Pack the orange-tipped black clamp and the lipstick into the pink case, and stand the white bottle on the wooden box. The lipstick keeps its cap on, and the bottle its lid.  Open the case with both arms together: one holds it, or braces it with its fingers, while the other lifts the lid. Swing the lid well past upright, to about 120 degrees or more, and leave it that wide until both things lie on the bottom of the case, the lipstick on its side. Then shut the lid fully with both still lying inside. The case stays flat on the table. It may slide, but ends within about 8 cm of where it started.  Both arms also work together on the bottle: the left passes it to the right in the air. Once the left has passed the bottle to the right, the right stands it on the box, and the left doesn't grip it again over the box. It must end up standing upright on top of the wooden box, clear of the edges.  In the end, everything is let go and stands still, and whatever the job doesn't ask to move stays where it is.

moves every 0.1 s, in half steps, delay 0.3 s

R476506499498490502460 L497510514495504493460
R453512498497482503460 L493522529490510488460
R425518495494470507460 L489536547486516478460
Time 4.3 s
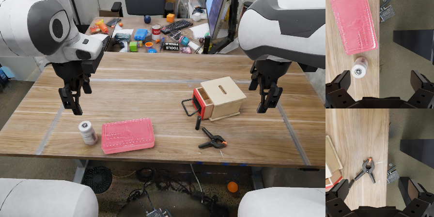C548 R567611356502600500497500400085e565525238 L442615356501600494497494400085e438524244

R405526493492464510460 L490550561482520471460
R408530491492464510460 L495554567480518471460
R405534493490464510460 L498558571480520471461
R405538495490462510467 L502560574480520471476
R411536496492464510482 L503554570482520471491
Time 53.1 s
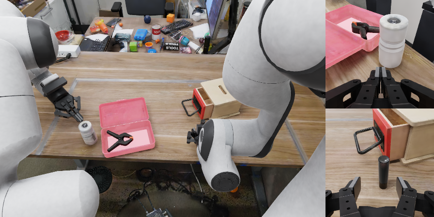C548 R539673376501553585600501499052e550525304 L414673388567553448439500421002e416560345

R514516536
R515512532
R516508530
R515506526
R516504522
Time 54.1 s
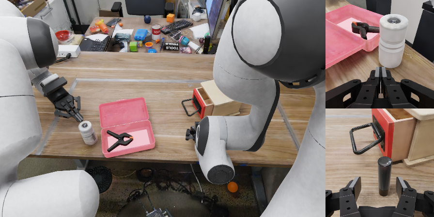C548 R539677381501553585600501498035e547529311 L414673388567553448439500421002e416560345

R514500518500500498487
R514500518500500500487
R514500518500500500487
R513500515
R511500513
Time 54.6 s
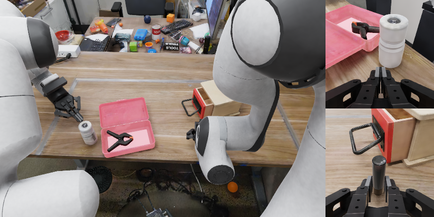C548 R539677382501553585600501498017e547529312 L414673388567553448439500421002e416560345

R510500510
R510500510
R509482506498502498490
R508466502
R506438499
R504410499
R504402499496492483490
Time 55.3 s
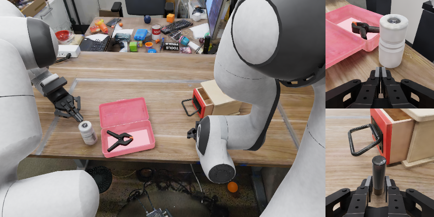C548 R540677383501553585600501498017e548528310 L414673388567553448439500421002e416560345

R505404495494482470490
R501416488493476459490
R496430483492472455490
R488442479492472455490
R484450480492472455490
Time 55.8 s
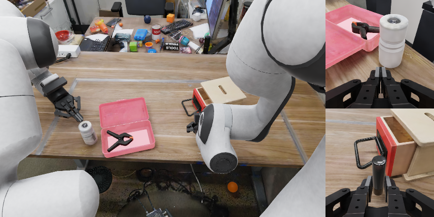C548 R538666385499555584599491507017e553523302 L414673388567553448439500421002e416560345

R478454481492470455490
R469458481492468455490
R459460483491466457490
R452462485491466457490
R448464486493464459490
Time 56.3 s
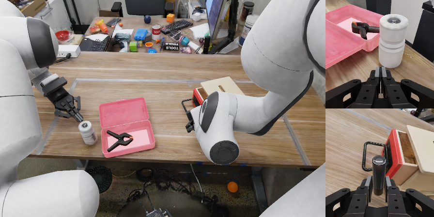C548 R535660383499559581589464527017e557520294 L414673388567553448439500421002e416560345

R448466486493464459490
R446468486493464459490
R446470486491464459490
R444470485493462459490
R444470485492460461490
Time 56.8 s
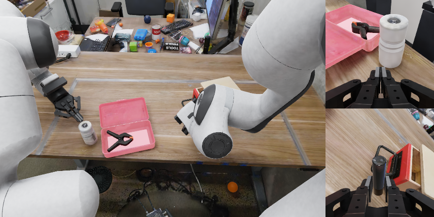C548 R529657382498562578567443547017e558519291 L414673388567553448439500421002e416560345

R444472485492460461490
R444474485492460461490
R442474485492460461490
R442476485492460463490
R440480484492458463490
